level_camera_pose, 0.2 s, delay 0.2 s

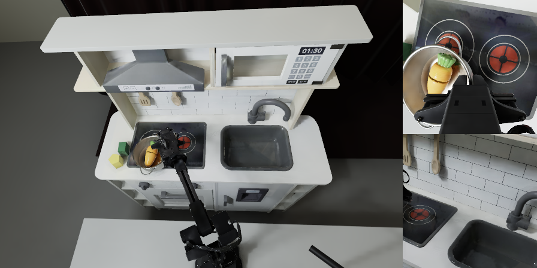R -158 654 334, -23 92 31, 96 17 20, 7. Camera 775, -6 86 50, 100 7 0
R461663334477592531596517520007

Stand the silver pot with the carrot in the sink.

R461654333476592531596517521000
